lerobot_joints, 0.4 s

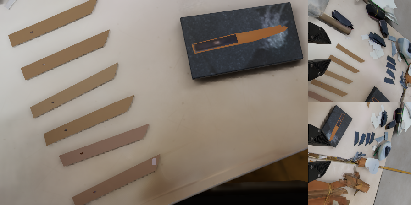R joints 0 -40 0 -148 -75 85 -33, 378 -163 184, 60 28 -75, 56 -81 15, 30. L joints 18 46 14 -152 29 86 -22, 339 268 147, 47 -26 -84, -60 -80 -8, 32. Camera 302 21 708, 3 7 -100, -1 -100 -7
{"right_j1.pos": 0.3, "right_j2.pos": -40.2, "right_j3.pos": 0.2, "right_j4.pos": -147.8, "right_j5.pos": -74.9, "right_j6.pos": 85.2, "right_j7.pos": -33.4, "right_grip.pos": 28, "left_j1.pos": 17.6, "left_j2.pos": 46.0, "left_j3.pos": 13.8, "left_j4.pos": -151.6, "left_j5.pos": 29.0, "left_j6.pos": 86.3, "left_j7.pos": -22.0, "left_grip.pos": 29}

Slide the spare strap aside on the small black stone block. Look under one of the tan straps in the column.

{"right_j1.pos": -15.0, "right_j2.pos": -44.4, "right_j3.pos": 15.2, "right_j4.pos": -140.8, "right_j5.pos": -80.1, "right_j6.pos": 87.7, "right_j7.pos": -35.1, "right_grip.pos": 27, "left_j1.pos": -11.2, "left_j2.pos": 54.8, "left_j3.pos": -12.3, "left_j4.pos": -137.8, "left_j5.pos": 47.4, "left_j6.pos": 89.3, "left_j7.pos": -8.1, "left_grip.pos": 28}
